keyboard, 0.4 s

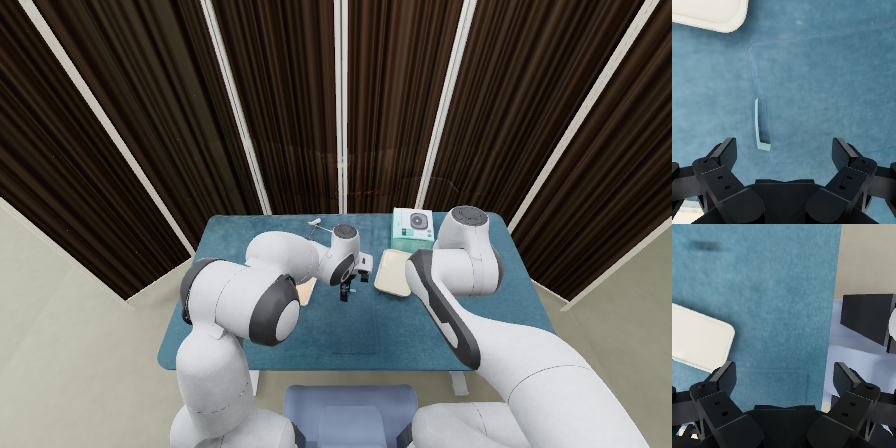R 253 787 419, 0 100 2, 3 2 -100, 85. L 7 1014 559, 0 100 -2, -14 -2 -99, 85. Camera 1095, -2 76 65, 100 3 0

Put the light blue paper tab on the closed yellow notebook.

L> r1
